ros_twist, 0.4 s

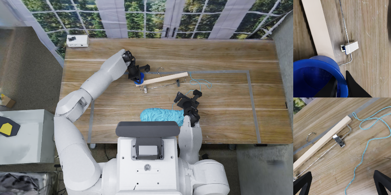R 443 -236 128, 77 1 -63, -33 -85 -41, 89. L 568 38 57, -40 -35 -85, -91 3 41, 12. Camera 48 10 1371, 30 -1 -95, -1 -100 1

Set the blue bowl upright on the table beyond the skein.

right_twist: {linear: {x: 0.000, y: 0.000, z: 0.000}, angular: {x: 0.00, y: 0.00, z: 0.00}}
right_gripper: {position: 0.089}
left_twist: {linear: {x: 0.010, y: 0.047, z: 0.052}, angular: {x: 0.05, y: -0.24, z: 0.01}}
left_gripper: {position: 0.000}
